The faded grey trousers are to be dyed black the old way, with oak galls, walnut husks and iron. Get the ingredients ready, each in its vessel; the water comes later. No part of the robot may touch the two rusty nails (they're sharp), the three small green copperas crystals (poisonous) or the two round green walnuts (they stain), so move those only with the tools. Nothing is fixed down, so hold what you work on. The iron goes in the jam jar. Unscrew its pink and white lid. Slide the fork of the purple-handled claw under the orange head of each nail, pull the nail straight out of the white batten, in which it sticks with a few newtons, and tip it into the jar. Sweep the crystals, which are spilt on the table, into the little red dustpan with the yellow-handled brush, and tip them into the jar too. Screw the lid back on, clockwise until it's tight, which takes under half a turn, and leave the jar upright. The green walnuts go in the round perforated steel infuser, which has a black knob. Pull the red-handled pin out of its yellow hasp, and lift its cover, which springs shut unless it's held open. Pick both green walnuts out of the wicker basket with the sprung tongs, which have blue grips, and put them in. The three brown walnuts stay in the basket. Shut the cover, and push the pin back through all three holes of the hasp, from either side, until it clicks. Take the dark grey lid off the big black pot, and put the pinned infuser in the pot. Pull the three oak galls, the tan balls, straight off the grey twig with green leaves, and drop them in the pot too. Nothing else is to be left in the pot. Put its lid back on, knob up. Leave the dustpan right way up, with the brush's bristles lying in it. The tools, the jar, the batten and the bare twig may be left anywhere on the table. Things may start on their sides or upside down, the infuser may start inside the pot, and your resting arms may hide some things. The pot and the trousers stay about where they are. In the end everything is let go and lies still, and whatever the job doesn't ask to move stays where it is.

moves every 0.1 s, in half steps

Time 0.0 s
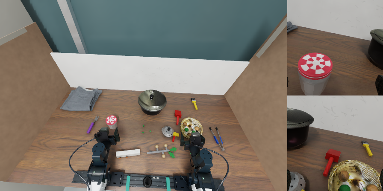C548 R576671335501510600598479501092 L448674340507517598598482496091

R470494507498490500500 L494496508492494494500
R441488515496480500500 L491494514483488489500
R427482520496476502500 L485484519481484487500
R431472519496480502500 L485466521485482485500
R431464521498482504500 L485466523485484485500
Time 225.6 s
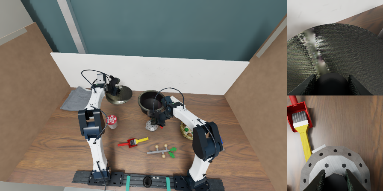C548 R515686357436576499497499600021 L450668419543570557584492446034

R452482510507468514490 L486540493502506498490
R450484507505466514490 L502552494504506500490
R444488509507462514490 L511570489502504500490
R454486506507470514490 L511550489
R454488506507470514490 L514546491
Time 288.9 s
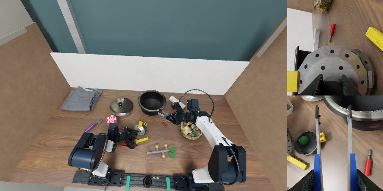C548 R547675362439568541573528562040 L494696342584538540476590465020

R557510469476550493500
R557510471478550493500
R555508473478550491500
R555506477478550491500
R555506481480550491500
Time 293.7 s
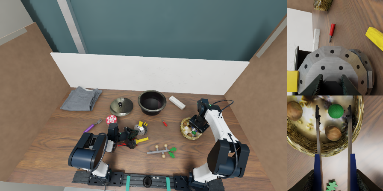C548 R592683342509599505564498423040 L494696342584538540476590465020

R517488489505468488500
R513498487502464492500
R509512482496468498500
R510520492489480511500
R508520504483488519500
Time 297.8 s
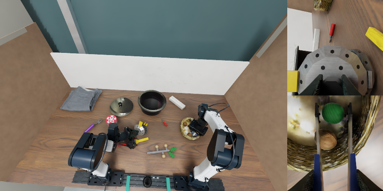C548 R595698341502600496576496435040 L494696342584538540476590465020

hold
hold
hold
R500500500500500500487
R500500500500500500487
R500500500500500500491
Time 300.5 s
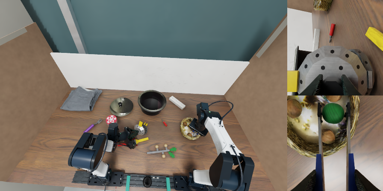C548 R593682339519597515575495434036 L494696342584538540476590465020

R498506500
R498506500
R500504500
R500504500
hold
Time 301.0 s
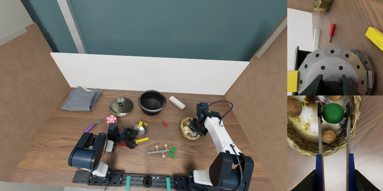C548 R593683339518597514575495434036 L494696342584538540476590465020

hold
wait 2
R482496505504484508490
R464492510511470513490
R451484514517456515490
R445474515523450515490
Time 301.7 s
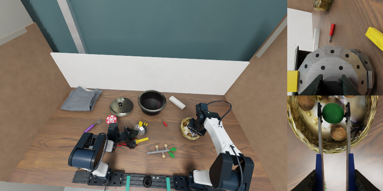C548 R588684341511597520582503443036 L494696342584538540476590465020

R443466515527446513490
R443468513527446513490
R443472513527444513490
R443472513527444513490
R440474511527442513490
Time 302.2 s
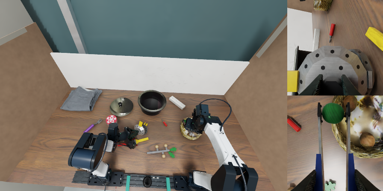C548 R579680345494593536595516472036 L494696342584538540476590465020

R440474511529442513490
R440474511529442513490
R438474511529442513490
R438480511529442513490
R440488511527442513490
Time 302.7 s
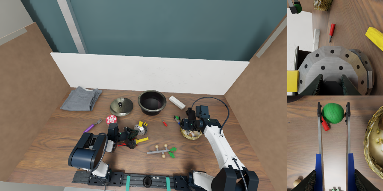C548 R569678350474585546596525506036 L494696342584538540476590465020

R449486513527446513490
R457486514527448515490
R461484522529450515490
R463482526531448514490
R468480532533448512490
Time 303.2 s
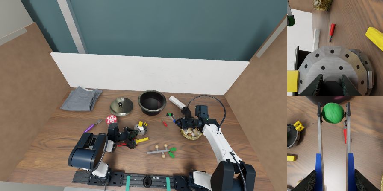C548 R561677355454575548588529539036 L494696342584538540476590465020

R472480537535448512490
R476480543535448514490
R478474545537448514490
R476474543539448514490
R474474541541448516490
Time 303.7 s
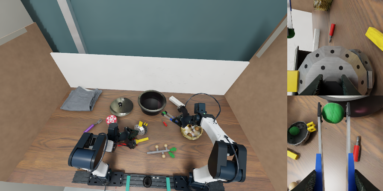C548 R556680362436565540570529566036 L494696342584538540476590465020

R466476536541446516490
R455478530541446516490
R449488525541446516490
R445498519541446516490
R440516503535450516490
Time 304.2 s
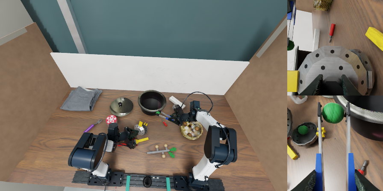C548 R548685367421554527544520587036 L494696342584538540476590465020

R439526491531454516490
R447522489527462517490
R445528487525464517490
R439536483525464517490
R443536481521468515490
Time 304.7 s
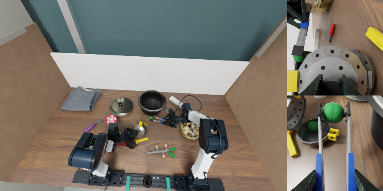C548 R536694365413547514521510597036 L494696342584538540476590465020

R443538477519468515490
R449532481519470515490
R451530482517472515490
R461520488517478515490
R474514495515484513490
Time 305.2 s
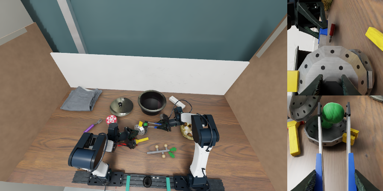C548 R527704361410544502504504600036 L494696342584538540476590465020

R484510499511490511490
R490510501506494510490
R490508499504494508490
R490506497502496508490
R492502498502496508490
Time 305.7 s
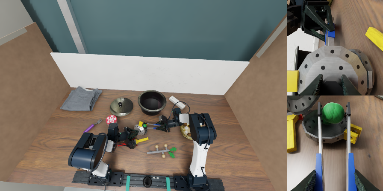C548 R526707361410543501501501600036 L494696342584538540476590465020

R494488500504498506490
R498476504504500504490
R498476502
R498478502
R496476502
R496476502
R496476502
R496476502504500504490
R496476502504500504490
R498480502
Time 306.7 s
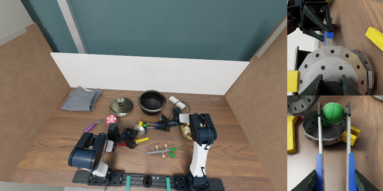C548 R526706361410543502502499600036 L494696342584538540476590465020

R498488500
R498494500
hold
hold
hold
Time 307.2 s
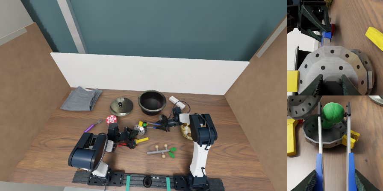C548 R525705361409542502502499600036 L494696342584538540476590465020

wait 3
R500512494500496498490
R498522490502494498490
R495528488502492496490
R497530488500492496490
R498536490498494496490
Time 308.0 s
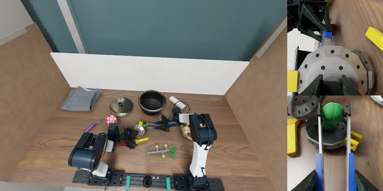C548 R524705360409542501499496600036 L494696342584538540476590465020

R500542494
R500544494496498496490
R502546494496498496490
R502548492494498496490
R501546490494498496490
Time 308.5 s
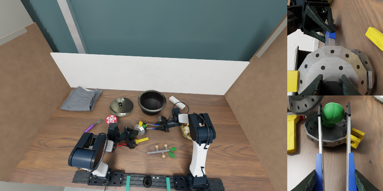C548 R524707360409542500498496600036 L494696342584538540476590465020

R502540492494498496490
R502534492496498496490
R502534492494498496490
R502534492494498496490
R502534492494498496490
R502526494
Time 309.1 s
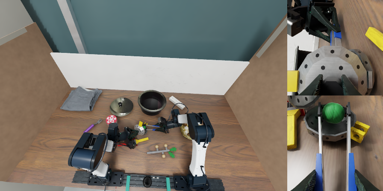C548 R524711359409542498498499600036 L494696342584538540476590465020

R502514498
R502506500
hold
hold
hold
hold
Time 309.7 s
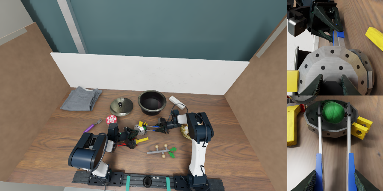C548 R524712359410543498497498600036 L494696342584538540476590465020

R500500502502500500514
hold
R500500502500500500496
R500500500500500500489
R500500502500500500495
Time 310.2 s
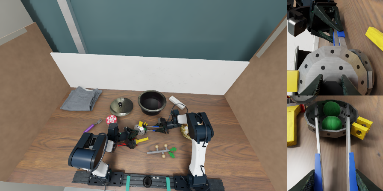C548 R524712359410543498497498600039 L494696342584538540476590465020

hold
hold
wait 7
R509452512506504500500
R517406525510506501500
R534362532514506501500
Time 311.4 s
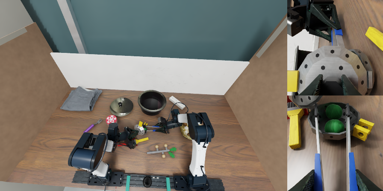C548 R525708359410544496497503600039 L494696342584538540476590465020

R546328544524506503500
R560328543526510501500
R562340537524510501500
R562374535512522499500
R560404537504534498500
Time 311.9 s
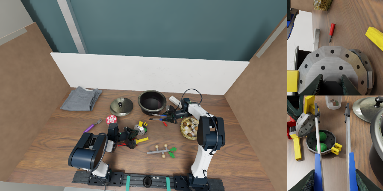C548 R537681367410544507506497600039 L494696342584538540476590465020

R552438535496546496500
R544460538492554496500
R529482523480556499500
R521496517472558499500
R521500517472560501500
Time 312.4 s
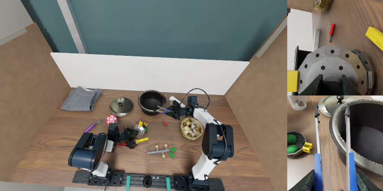C548 R544676377419546536536492593039 L494696342584538540476590465020

R521496519476560503500
R523494521478560503500
R527492521480560505500
R537490526484562503500
R547486528486562503500
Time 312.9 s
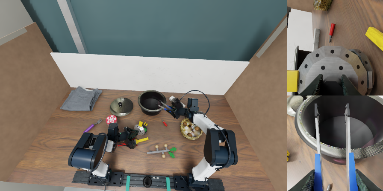C548 R550677384435550558565498576039 L494696342584538540476590465020

R560480537490562502500
R570474547496560502500
R560472537498548500500
R562474537498548500500
R570472545500552500500
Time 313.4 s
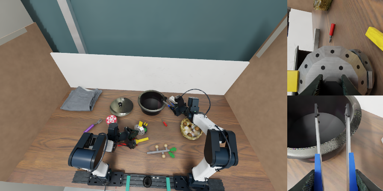C548 R559677390454554571584501554039 L494696342584538540476590465020

R573466552502558498500
R573468554502560498500
R571478555502562498500
R569484553502562498500
R552516537500556500500
